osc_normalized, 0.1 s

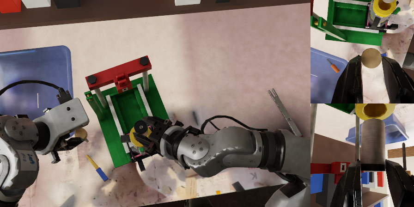R 256 36 202, 47 60 -64, -79 61 -1, 28. L 249 162 225, 16 -45 -88, -93 -38 3, 24. Camera 107 22 899, 27 -3 -96, -9 -100 0

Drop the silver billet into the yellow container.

[-0.001, -0.001, -0.013, -0.003, -0.002, -0.001, 1.00, 0.000, 0.000, 0.000, 0.000, 0.000, 0.000, 1.00]
